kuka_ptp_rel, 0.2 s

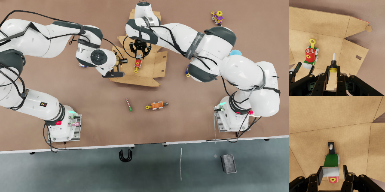R joints 80 50 -40 -88 53 110 40, 368 27 64, -33 11 -94, -30 -95 0, 49. L joints -20 0 -30 -152 66 166 71, 303 152 127, 41 -14 -90, 10 99 -11, 19. Camera -255 16 1139, 31 0 -95, -6 -100 -1

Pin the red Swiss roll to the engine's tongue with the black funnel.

R: PTP_REL {A1 0.00, A2 -0.09, A3 0.01, A4 -0.15, A5 -0.03, A6 0.06, A7 -0.07}
R: GRIP(49.4)
L: PTP_REL {A1 -2.64, A2 3.32, A3 -2.59, A4 3.45, A5 12.02, A6 -6.98, A7 -9.91}
L: GRIP(0.0)
